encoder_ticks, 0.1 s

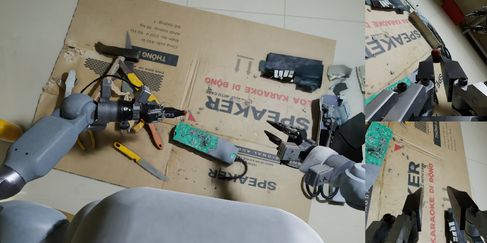R joints 4 7 -95 114 0 8 9, 337 -202 239, 51 61 -61, 78 -4 62, 31. L joints 62 -47 3 -81 -55 19 54, 351 58 207, 17 -95 -25, -61 -31 73, 9. Camera 106 16 1176, 22 3 -97, 15 -99 0
2092,2130,968,3340,2050,2141,2155,31,2753,1511,2083,1129,1421,2262,2666,9

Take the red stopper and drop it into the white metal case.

1967,2175,1082,3353,2009,2098,2166,32,2717,1424,2126,1162,1443,2256,2667,0
